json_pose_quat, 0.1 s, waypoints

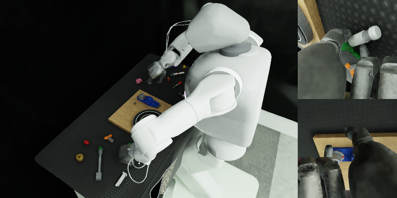R 455 -154 105, 16 -20 -97, -80 -60 -1, 39, tips -45 -73 198, -41 -118 197, -21 -77 97, -3 -80 91, 17 -87 79. L 331 321 19, 8 -47 -88, 71 65 -28, 29, tips -44 82 195, -42 117 195, -20 80 101, 0 82 92, 19 85 84. Camera -75 837 1086, 35 -61 -71, -86 -51 1
{"right": {"position": [0.455, -0.154, 0.105], "rotation": [0.053, 0.887, -0.443, 0.119], "gripper": 0.039, "thumb": [-0.045, -0.073, 0.198], "index": [-0.041, -0.118, 0.197], "middle": [-0.021, -0.077, 0.097], "ring": [-0.003, -0.080, 0.091], "little": [0.017, -0.087, 0.079]}, "left": {"position": [0.331, 0.321, 0.019], "rotation": [0.132, 0.365, 0.897, -0.210], "gripper": 0.029, "thumb": [-0.044, 0.082, 0.195], "index": [-0.042, 0.117, 0.195], "middle": [-0.020, 0.080, 0.101], "ring": [0.000, 0.082, 0.092], "little": [0.019, 0.085, 0.084]}}

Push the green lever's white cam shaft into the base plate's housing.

{"right": {"position": [0.455, -0.155, 0.105], "rotation": [0.056, 0.887, -0.442, 0.123], "gripper": 0.041}, "left": {"position": [0.332, 0.320, 0.018], "rotation": [0.136, 0.364, 0.897, -0.210], "gripper": 0.032, "thumb": [-0.043, 0.082, 0.195], "index": [-0.042, 0.116, 0.194]}}
